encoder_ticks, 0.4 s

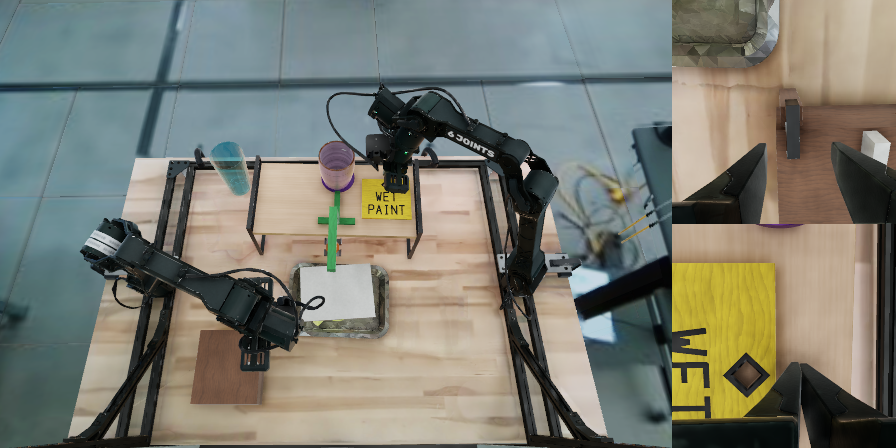R joints -38 112 105 -71 -8 -37, 247 -125 168, 1 25 -97, 100 -3 1, 0. L joints -25 103 86 -74 0 -25, -135 164 135, 2 -1 -100, -100 -1 -2, 35. Camera -300 -7 1038, 42 1 -91, 0 -100 -1
1614,3325,3240,1235,1958,1625,0,1764,3218,3023,1208,2045,1767,35

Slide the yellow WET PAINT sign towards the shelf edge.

1623,3311,3206,1257,1959,1634,0,1764,3218,3023,1208,2045,1767,36
